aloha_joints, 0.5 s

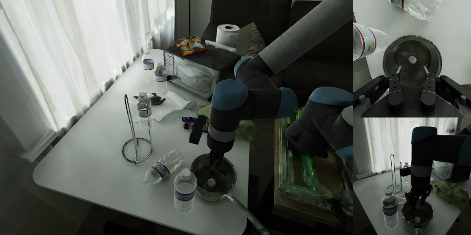R joints -156 -86 133 -136 -90 24, 308 284 119, 0 0 -100, 0 -100 0, 43. Camera 288 693 682, 26 -69 -67, -94 -35 0
[-2.721, -1.505, 2.314, -2.375, -1.572, 0.420, 0.51]

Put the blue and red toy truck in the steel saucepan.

[-2.788, -1.492, 2.303, -2.382, -1.572, 0.323, 0.51]
